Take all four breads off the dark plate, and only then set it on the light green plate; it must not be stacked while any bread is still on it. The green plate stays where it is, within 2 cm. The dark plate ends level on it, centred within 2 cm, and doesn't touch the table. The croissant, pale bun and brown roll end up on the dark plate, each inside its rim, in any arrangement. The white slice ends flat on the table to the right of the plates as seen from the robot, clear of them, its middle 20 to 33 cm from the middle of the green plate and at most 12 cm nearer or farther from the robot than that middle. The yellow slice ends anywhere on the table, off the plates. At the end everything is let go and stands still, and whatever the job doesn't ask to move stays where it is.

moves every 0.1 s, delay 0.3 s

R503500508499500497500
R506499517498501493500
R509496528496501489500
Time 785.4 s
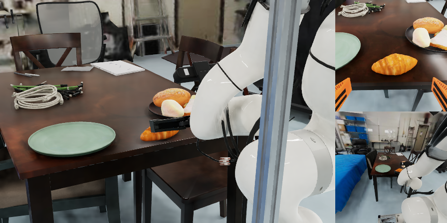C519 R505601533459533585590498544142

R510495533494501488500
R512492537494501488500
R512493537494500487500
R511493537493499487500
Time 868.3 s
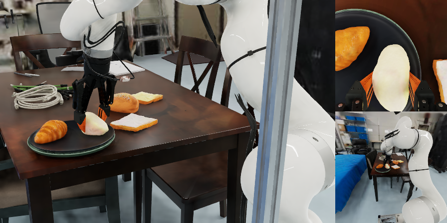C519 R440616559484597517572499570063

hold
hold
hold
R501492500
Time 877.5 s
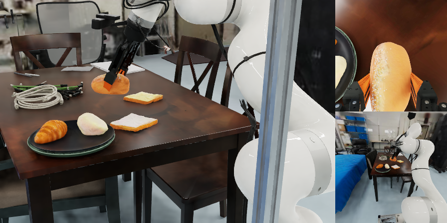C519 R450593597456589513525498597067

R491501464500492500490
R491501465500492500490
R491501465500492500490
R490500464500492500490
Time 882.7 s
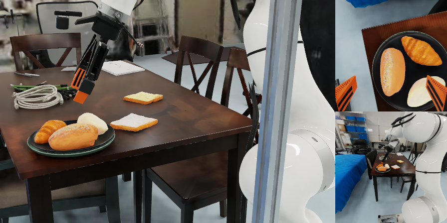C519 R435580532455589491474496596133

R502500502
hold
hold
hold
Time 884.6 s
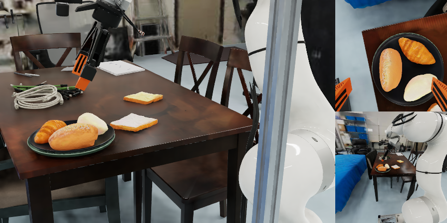C519 R435576533455589492474496596141

done
